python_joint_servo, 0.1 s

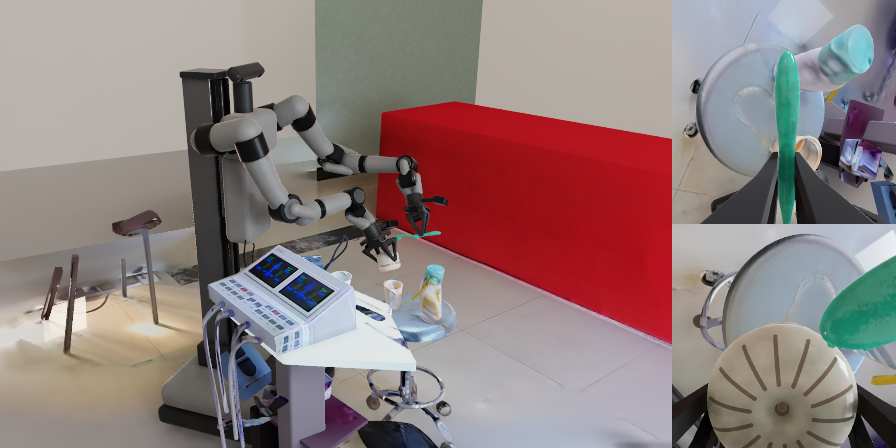R joints -11 -14 -62 -75 -15 77 3, 418 151 147, 49 3 -87, 79 -43 43, 72. L joints -18 36 -8 -93 66 70 -2, 520 203 237, 34 -50 -80, -17 -87 47, 10. Camera 901 -1722 979, -31 89 -34, 94 33 0
right.servo_j([-0.188, -0.248, -1.075, -1.316, -0.261, 1.340, 0.057])
right.gripper.move(0.072)
left.servo_j([-0.315, 0.623, -0.131, -1.616, 1.153, 1.229, -0.039])
left.gripper.move(0.010)

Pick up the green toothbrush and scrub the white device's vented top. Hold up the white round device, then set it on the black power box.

right.servo_j([-0.192, -0.340, -1.055, -1.199, -0.288, 1.291, 0.061])
right.gripper.move(0.030)
left.servo_j([-0.305, 0.610, -0.143, -1.611, 1.136, 1.208, -0.043])
left.gripper.move(0.000)
